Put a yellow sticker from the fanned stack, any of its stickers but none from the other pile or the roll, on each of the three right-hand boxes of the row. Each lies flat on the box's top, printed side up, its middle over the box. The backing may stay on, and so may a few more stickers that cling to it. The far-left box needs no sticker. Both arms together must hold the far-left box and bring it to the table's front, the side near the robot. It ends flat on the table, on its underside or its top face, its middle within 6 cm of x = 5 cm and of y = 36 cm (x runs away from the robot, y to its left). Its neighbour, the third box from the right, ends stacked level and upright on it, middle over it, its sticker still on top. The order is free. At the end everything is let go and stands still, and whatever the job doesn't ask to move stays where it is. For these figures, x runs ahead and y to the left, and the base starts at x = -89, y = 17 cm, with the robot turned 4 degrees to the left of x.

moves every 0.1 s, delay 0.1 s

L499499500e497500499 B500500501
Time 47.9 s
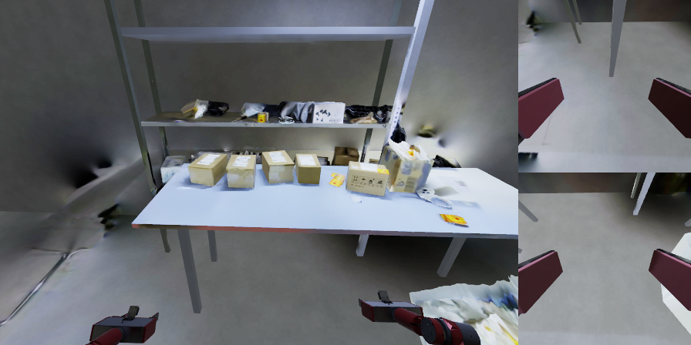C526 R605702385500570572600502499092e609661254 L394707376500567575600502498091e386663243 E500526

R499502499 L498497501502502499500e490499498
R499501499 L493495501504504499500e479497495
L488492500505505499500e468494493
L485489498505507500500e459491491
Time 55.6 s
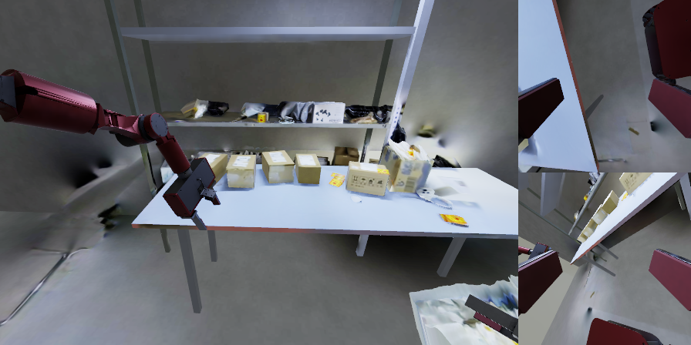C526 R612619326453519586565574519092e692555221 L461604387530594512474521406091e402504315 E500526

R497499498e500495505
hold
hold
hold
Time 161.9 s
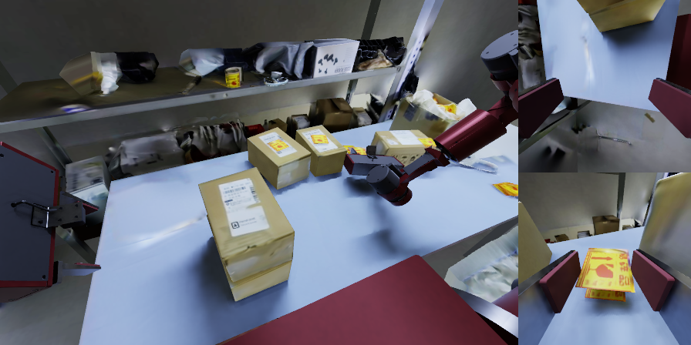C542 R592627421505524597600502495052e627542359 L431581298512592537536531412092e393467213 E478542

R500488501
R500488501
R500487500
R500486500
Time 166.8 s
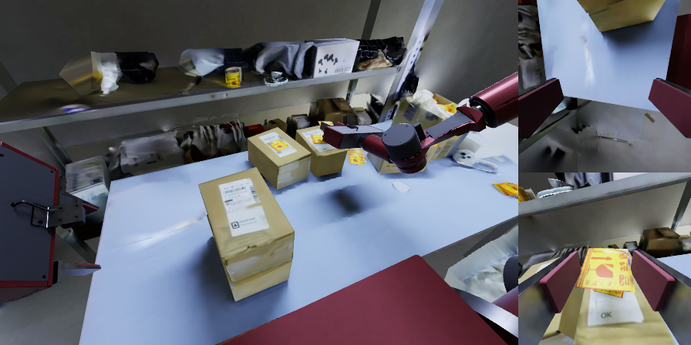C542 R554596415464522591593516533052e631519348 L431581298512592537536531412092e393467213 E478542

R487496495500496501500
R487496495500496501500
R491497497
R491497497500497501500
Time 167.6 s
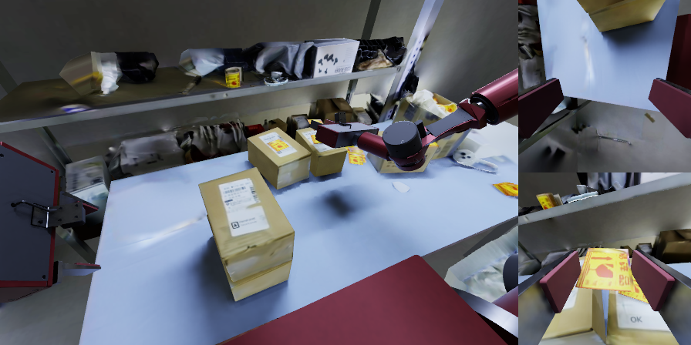C542 R545592411453520586588518543052e630517347 L431581298512592537536531412092e393467213 E478542

R491497496500497501500
R489496494500496501500
R489496493500496500500
R488496493500496500500
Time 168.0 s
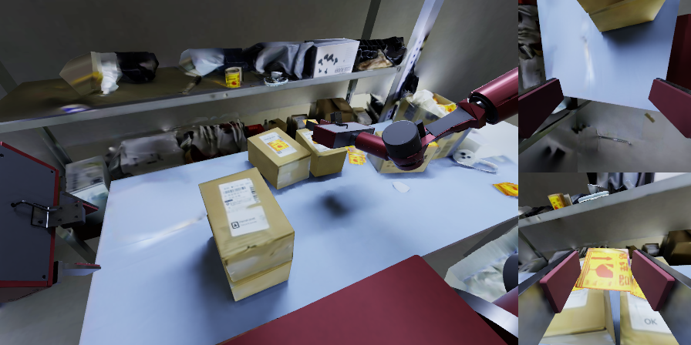C542 R540591409449520584586519548052e630517348 L431581298512592537536531412092e393467213 E478542

R491497496500497501500
R492497496500497501500
R490497494500496501500
R488496494500496501500
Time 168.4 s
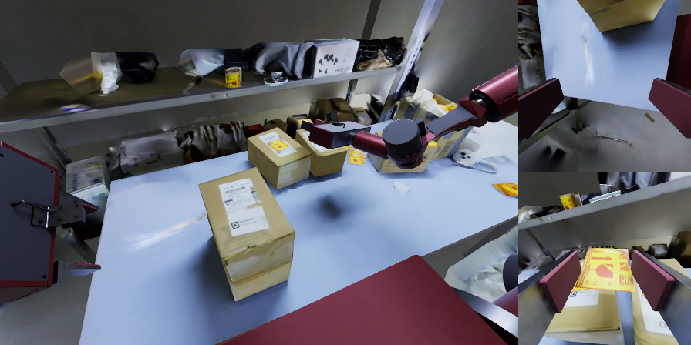C542 R536590406444520581583519552052e629516347 L431581298512592537536531412092e393467213 E478542

R488496494500496500500
R492497496
R492497495500497500500
R490497492500496501500
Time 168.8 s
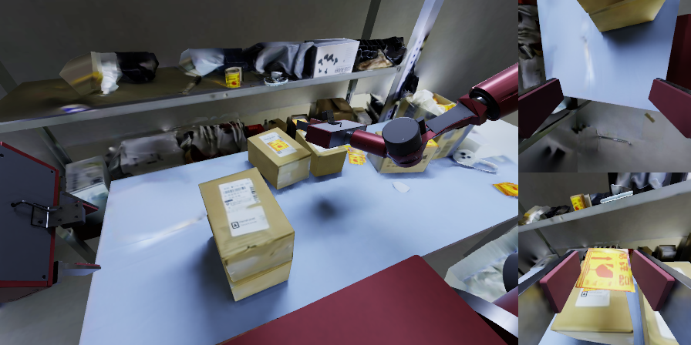C542 R532588404440519578580520557052e629515347 L431581298512592537536531412092e393467213 E478542

R489496492500496501500
R489496492500495500500
R493497495500497500500
R493497495500498500500
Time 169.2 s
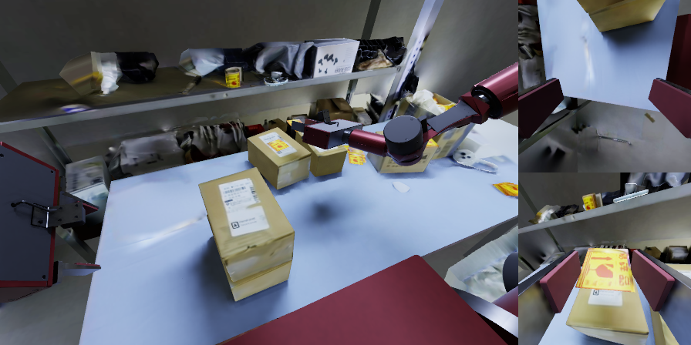C542 R527587401435519574576520561052e629514347 L431581298512592537536531412092e393467213 E478542

R490497493500496501500
R489496492500495501500
R489496492500496500500
R493498495
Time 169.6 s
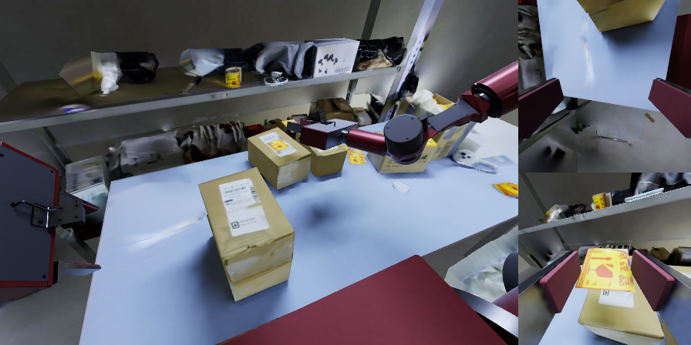C542 R523585398431519570572521566052e628514346 L431581298512592537536531412092e393467213 E478542

R494498494500497500500
R491497491500496500500
R490497491501496500500
R490497491501495500500
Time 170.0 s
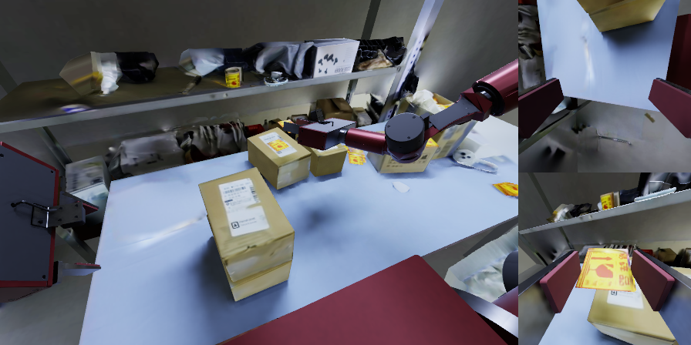C542 R520584395429519567570520568052e628513346 L431581298512592537536531412092e393467213 E478542

R494498494
R494498495500498500500
R491497492500497500500
R490497490500496500500
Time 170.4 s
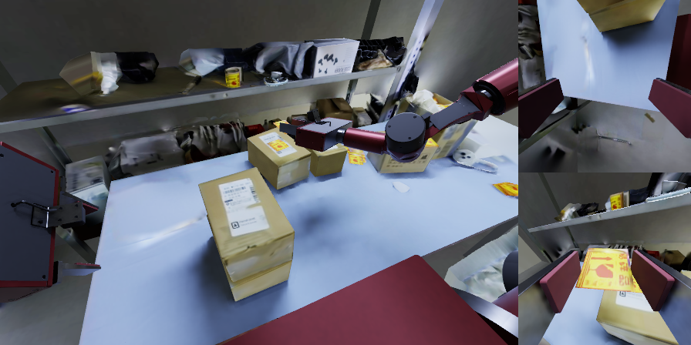C542 R517583392425518564566520572052e627513346 L431581298512592537536531412092e393467213 E478542

R490497490500495500500
R495498495
R495498495500498500500
R492497491500496500500
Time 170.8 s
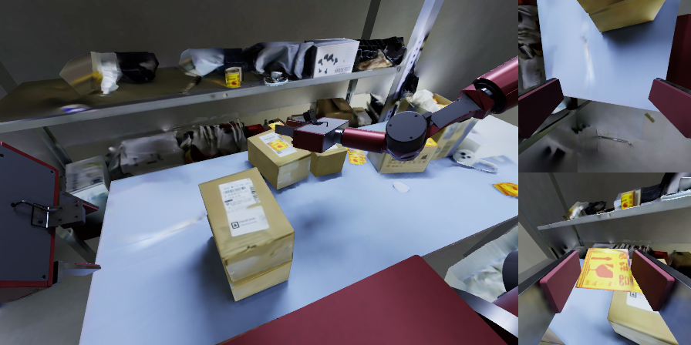C542 R513582388421519559562520576052e627512346 L431581298512592537536531412092e393467213 E478542

R491497489500495500500
R491497489500496500500
R491497489500496500500
R491497489500495500500
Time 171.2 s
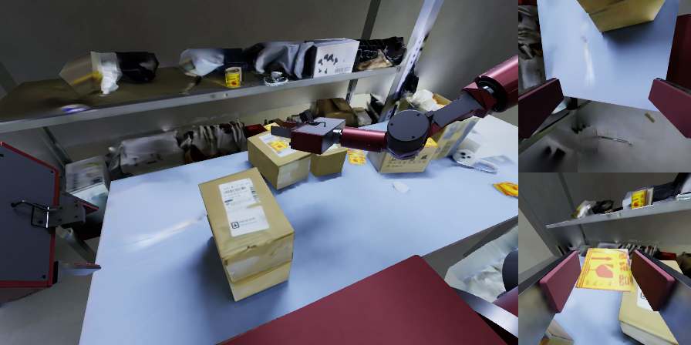C542 R509580384418519554557519580052e626511345 L431581298512592537536531412092e393467213 E478542

R491497489501495500500
R492498491501496499500e495496499
R493498490500496499500e495495498
R492497488500496500500
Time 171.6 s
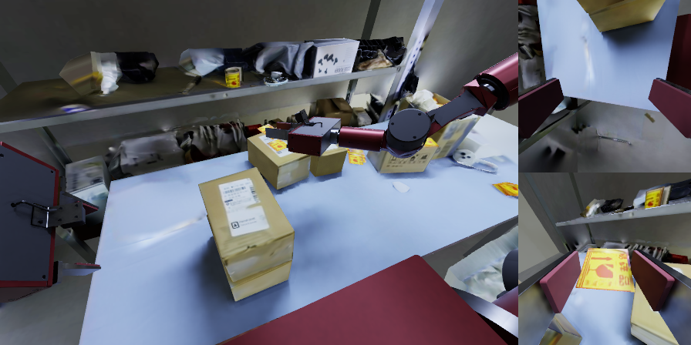C542 R506579379414519548551519584052e626510345 L431581298512592537536531412092e393467213 E478542

R493498488500496499500
R493498488501495499500
R492498489501495500500
R493498489500496499500
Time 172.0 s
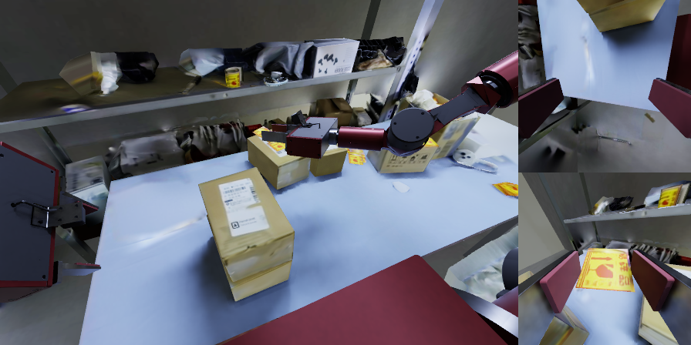C542 R503578374411519542545517587052e625508344 L431581298512592537536531412092e393467213 E478542

R493498488500496499500
R494498491500497500500
R495499491500496500500
R494499488501495499500
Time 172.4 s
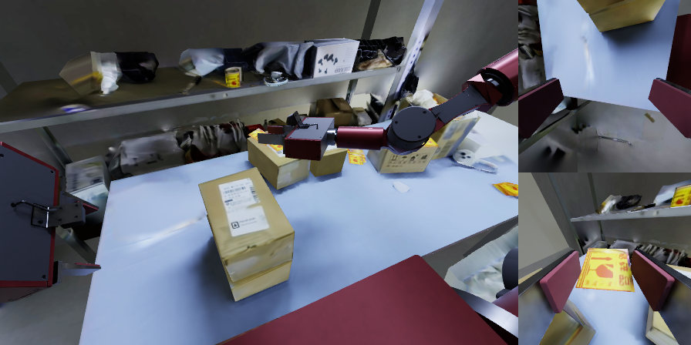C542 R500577369409520537540516590052e624508344 L431581298512592537536531412092e393467213 E478542

R494499487501496499500
R494499487500496499500
R494498487501495499500
R494499487501495499500
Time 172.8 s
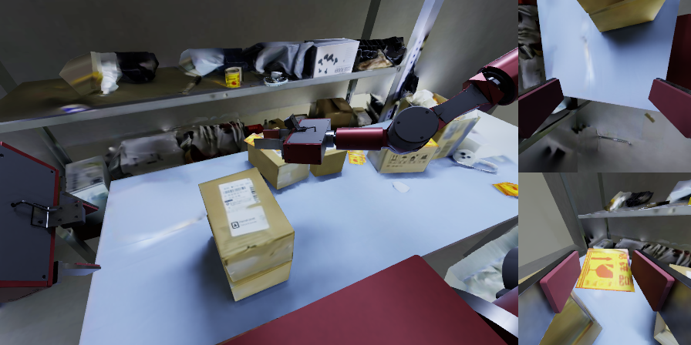C542 R497577364407521531535515593052e624507344 L431581298512592537536531412092e393467213 E478542

R494499488500495499500
R497499493
R497499492501498499500
R496500488501496498500
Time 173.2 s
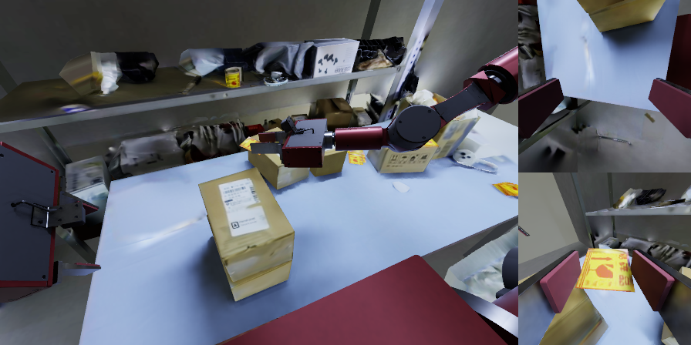C542 R495576359406522525529514595052e624507344 L431581298512592537536531412092e393467213 E478542

R496500486501495498500e502500499
R495499486501495499500
R495500487500495499500
R496500487501496498500
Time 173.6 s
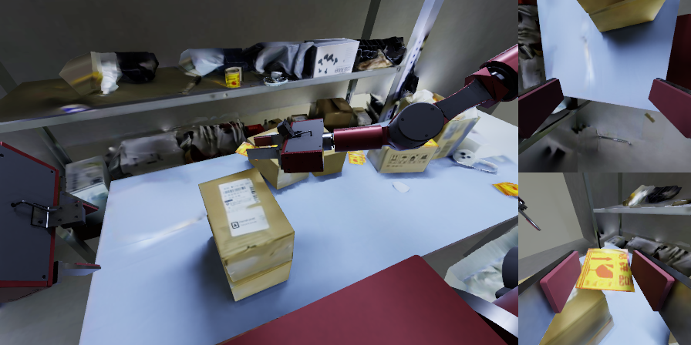C542 R493576353405525519522512597052e623506343 L431581298512592537536531412092e393467213 E478542

R496499489501496499500
R497500488501496499500
R498501487501496498500
R497501486501495498500
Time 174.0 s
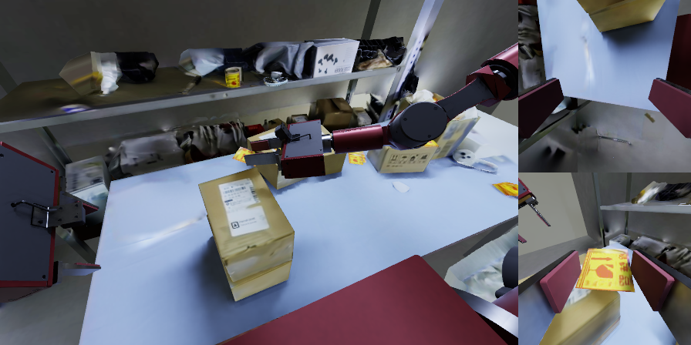C542 R492576348404526514517510598052e623505343 L431581298512592537536531412092e393467213 E478542

R497501486501495498500
R497501486501495498500
R497500486501495498500
R498500490501497499500
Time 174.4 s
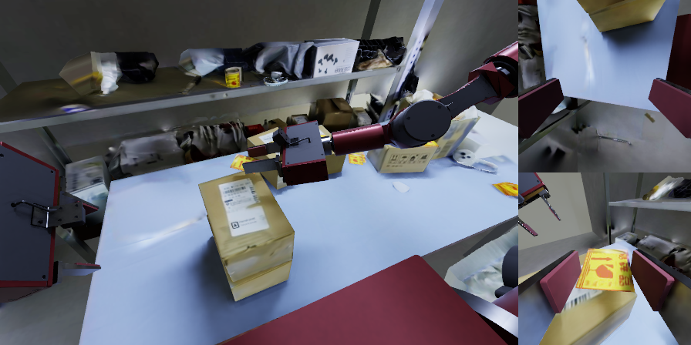C542 R491577342405529507510508599052e622504342 L431581298512592537536531412092e393467213 E478542

R499501490501497499500
R499502487501495497500
R499502487501495497500
R500502488502496498500
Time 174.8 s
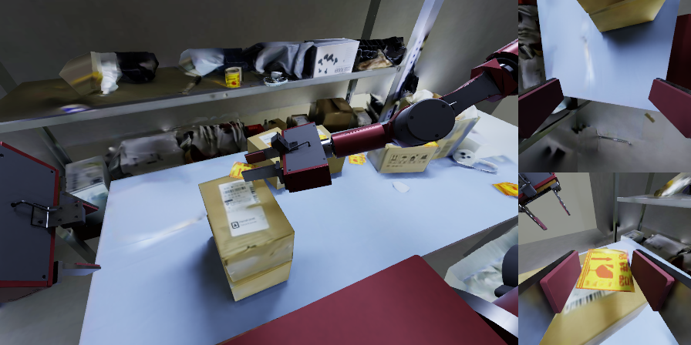C542 R491577337405532501504507600052e621503341 L431581298512592537536531412092e393467213 E478542

R500502489502496498500
R499501490501496498500
R499501490501497499500
R500501495
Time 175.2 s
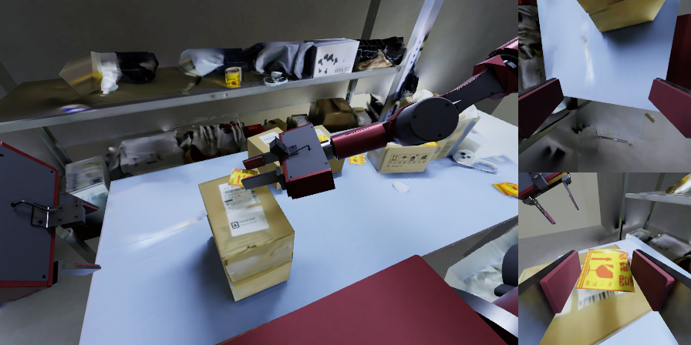C542 R490578332406535496498505600052e621501340 L431581298512592537536531412092e393467213 E478542

R500502495500498499500
R500502493501497498500
R500501494
R501501495501498499500
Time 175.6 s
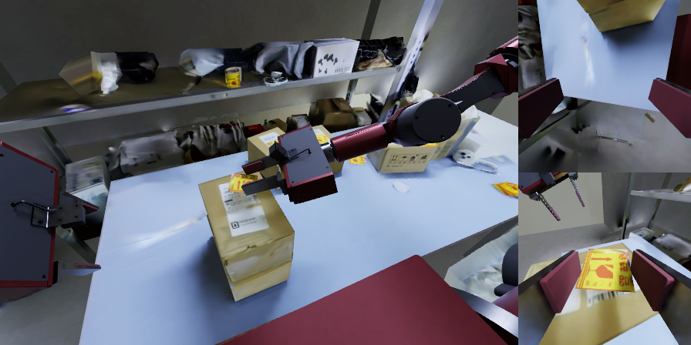C542 R490578330407536494495504600052e620501340 L431581298512592537536531412092e393467213 E478542

R500501495
R500501495500498499500
R501501495
R500501496501499499500
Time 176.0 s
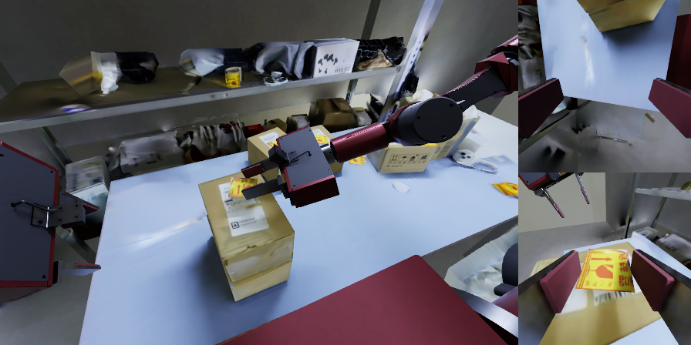C542 R491579327408538491492503600052e620500340 L431581298512592537536531412092e393467213 E478542

R500501497
R500501497500498499500
R500501497
R500501498
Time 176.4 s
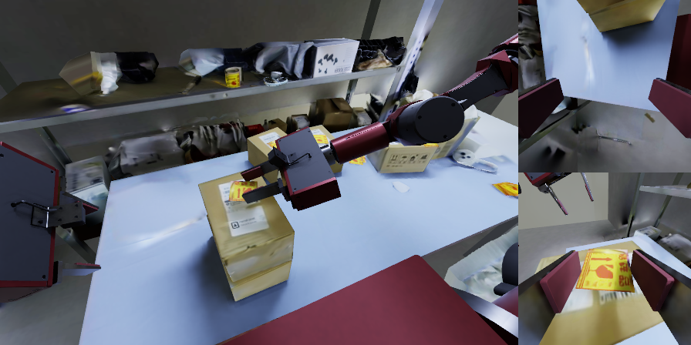C542 R491579325409540489489502599052e619500339 L431581298512592537536531412092e393467213 E478542

R500501498501499500500
R500501497
R500501497
R500501497500499499500
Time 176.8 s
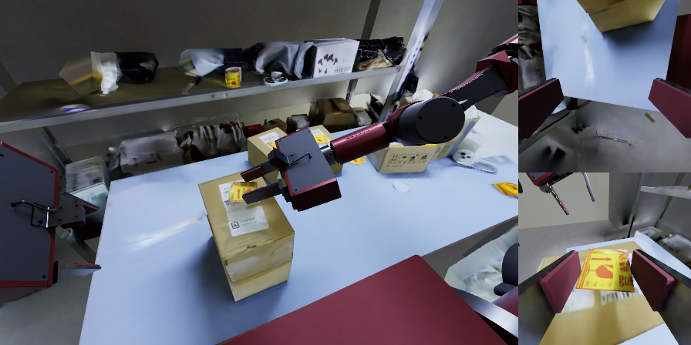C542 R491579325409539489489501599052e619500339 L431581298512592537536531412092e393467213 E478542

R500501497
R501501498501499499500
R500500498
R500500497
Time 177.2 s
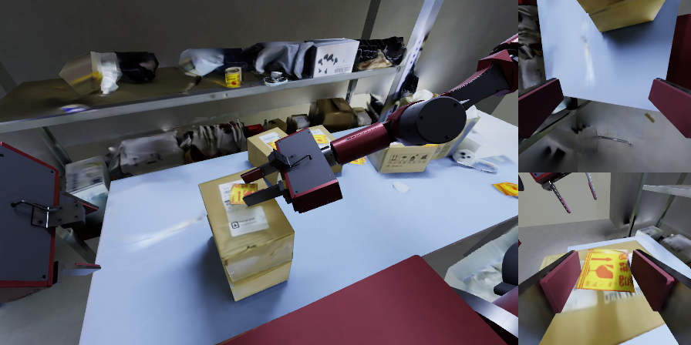C542 R491579324409541488487501599052e619499339 L431581298512592537536531412092e393467213 E478542

R500501498500499500500
hold
hold
hold
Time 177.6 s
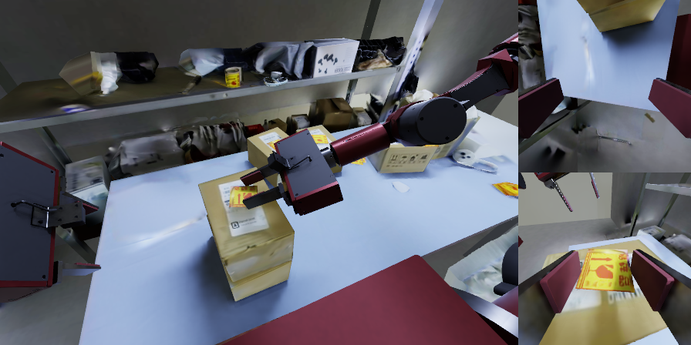C542 R491580323410541487486501599052e618499339 L431581298512592537536531412092e393467213 E478542

hold
R500504500
R500507500
R500508500500500500506
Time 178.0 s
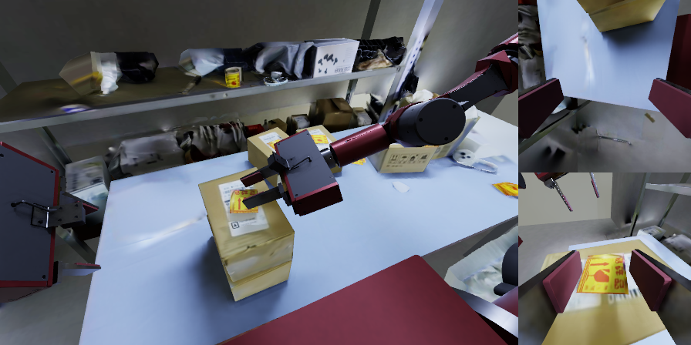C542 R491580323410541487486501599050e618499339 L431581298512592537536531412092e393467213 E478542

R500506500
R500505500500500500506
R500500500
R500500500500500500506
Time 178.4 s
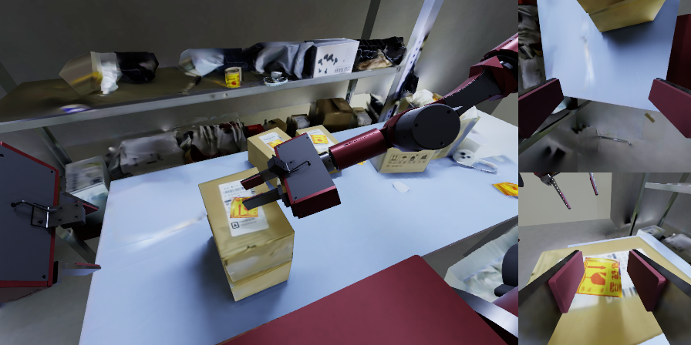C542 R491582323409541487487501599044e617501341 L431581298512592537536531412092e393467213 E478542

hold
hold
hold
R502495501500500500519
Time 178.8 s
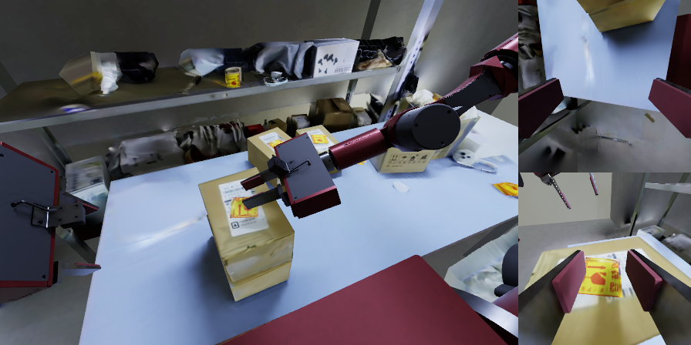C542 R491582323409541487487501599042e617500341 L431581298512592537536531412092e393467213 E478542

R504489502500500500519
R505487503
R505488502
R503493501
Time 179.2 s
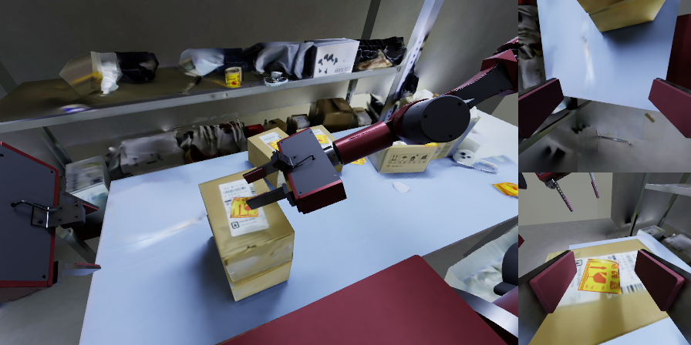C542 R493579323410541487486501599061e621500339 L431581298512592537536531412092e393467213 E478542

R506496503500500500515
R511497505500500500515
R512496506
R512496505
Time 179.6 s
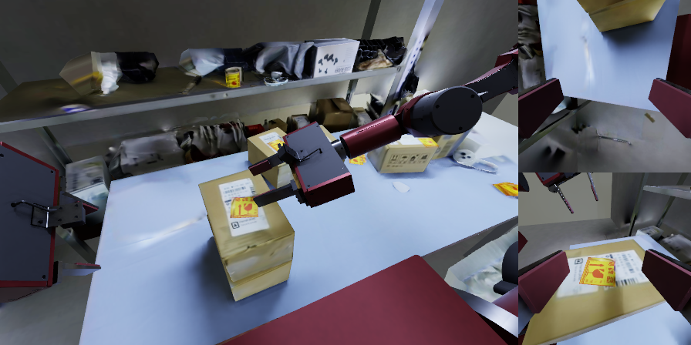C542 R496577325410541487486501599076e628501337 L431581298512592537536531412092e393467213 E478542

R509497504
R509497504
R511496505
R512496506
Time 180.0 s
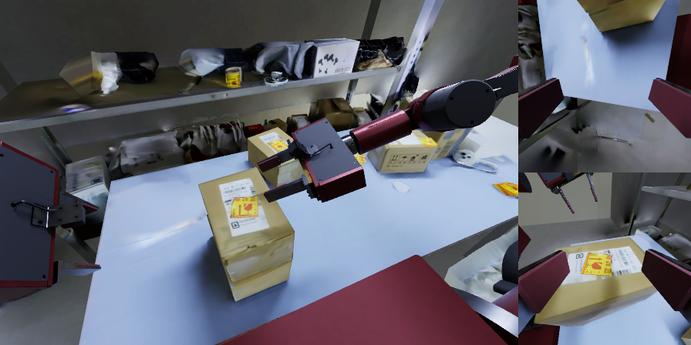C542 R501576326410541487486501599076e635505335 L431581298512592537536531412092e393467213 E478542

R512496506
R509497504
R509497504
R511496505
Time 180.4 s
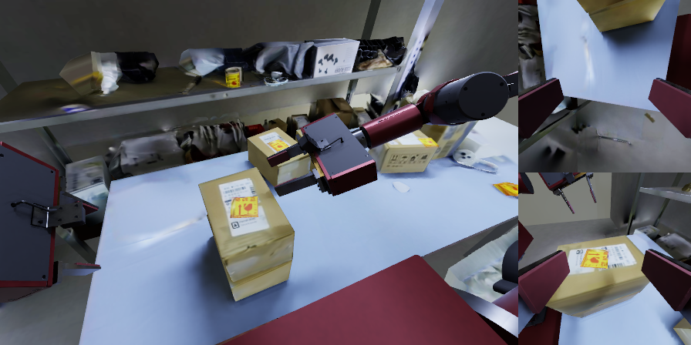C542 R505574328410541487486501599076e643509333 L431581298512592537536531412092e393467213 E478542

R511496505
R510497504
R509497504
R508497504
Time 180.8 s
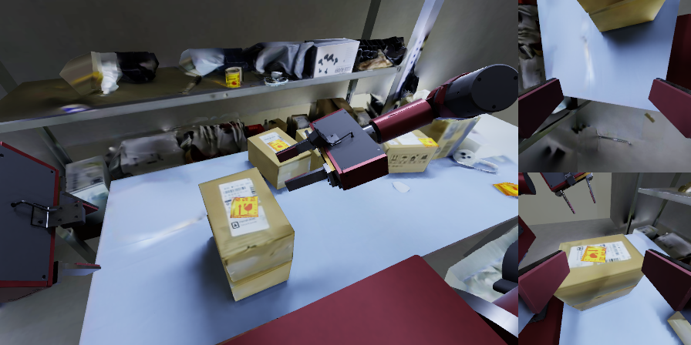C542 R509573330410541487486501599076e649513330 L431581298512592537536531412092e393467213 E478542

R506498503
R506498503
R506498503
R505498502
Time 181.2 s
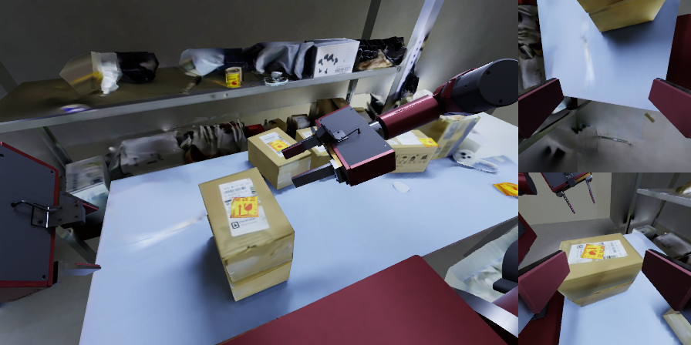C542 R512572332410541487486501599076e653516328 L431581298512592537536531412092e393467213 E478542

R505498502
R505498502
R504499502
R503499502
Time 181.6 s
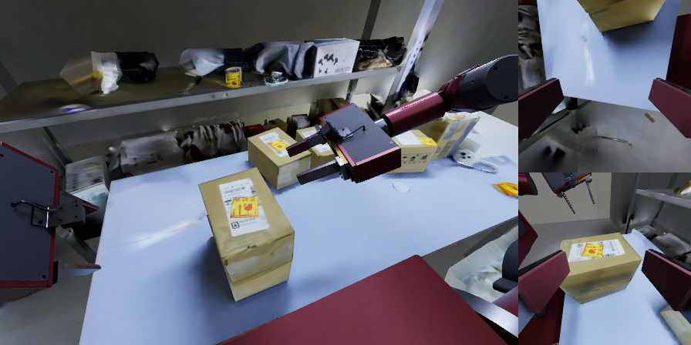C542 R514571333410541487486500599076e655518327 L431581298512592537536531412092e393467213 E478542

R503499502
R503499501
R503499501
R503499501
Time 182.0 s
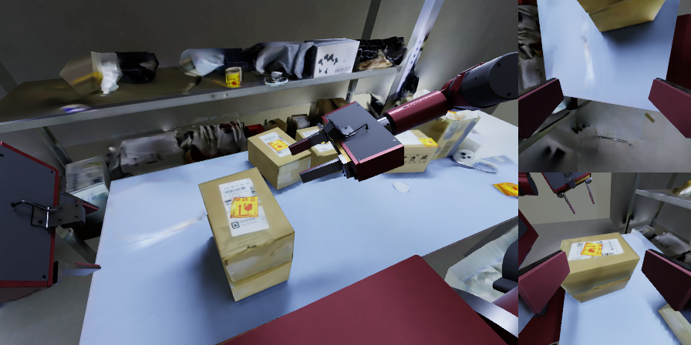C542 R516570333410541487486500599076e657519326 L431581298512592537536531412092e393467213 E478542

R502500501
R502500501
R502499501
R502499501
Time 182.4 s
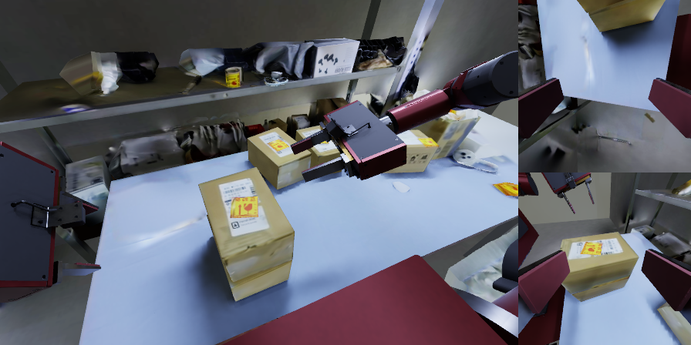C542 R517570334410541487486500599076e658520326 L431581298512592537536531412092e393467213 E478542

R503499501
R503499501
R502500501
R502500501
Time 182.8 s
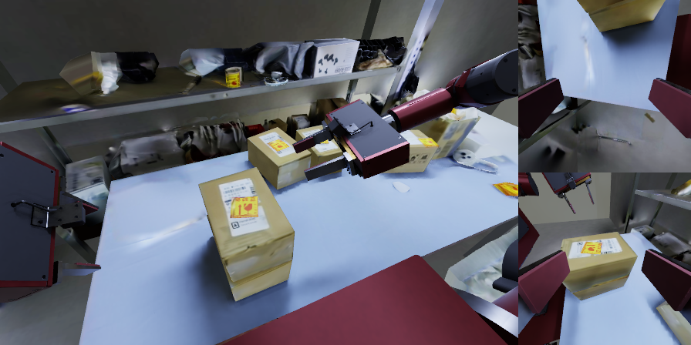C542 R518570334410541487486500599076e659521325 L431581298512592537536531412092e393467213 E478542

R502499501
hold
hold
hold
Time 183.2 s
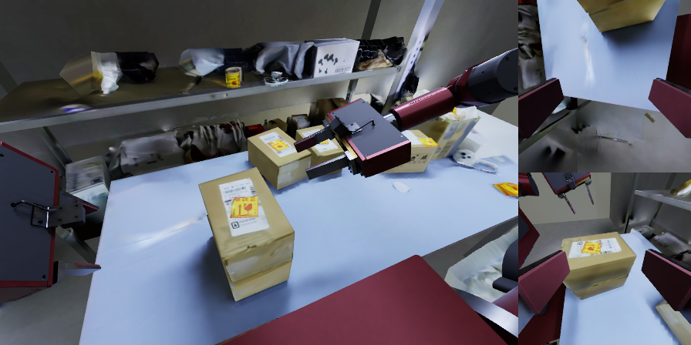C542 R518569334410541487486500599076e660521325 L431581298512592537536531412092e393467213 E478542

hold
hold
hold
hold
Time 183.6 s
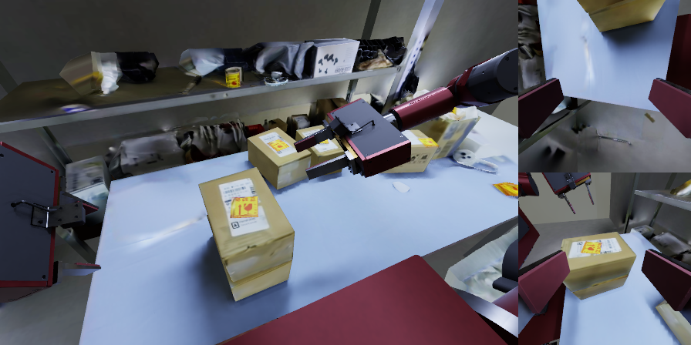C542 R518569334410541487486500599076e660521325 L431581298512592537536531412092e393467213 E478542

hold
hold
hold
hold
